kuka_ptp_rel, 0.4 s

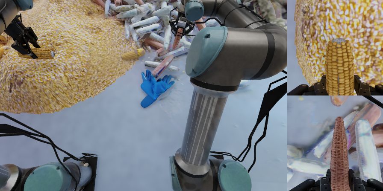R joints 85 -47 68 -112 -91 17, 769 -239 89, 2 -1 -100, 37 93 0, 34. L joints 99 -69 83 -92 -95 98, 547 505 199, -19 -13 -97, 98 2 -20, 54. Camera 77 -1 771, 38 -2 -92, -2 -100 1

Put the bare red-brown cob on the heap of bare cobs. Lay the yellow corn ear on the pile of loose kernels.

R: PTP_REL {A1 0.02, A2 0.23, A3 0.26, A4 -0.51, A5 -0.01, A6 0.03}
R: GRIP(0.0)
L: PTP_REL {A1 -0.02, A2 0.44, A3 0.94, A4 -1.40, A5 -0.01, A6 -0.05}
L: GRIP(13.6)
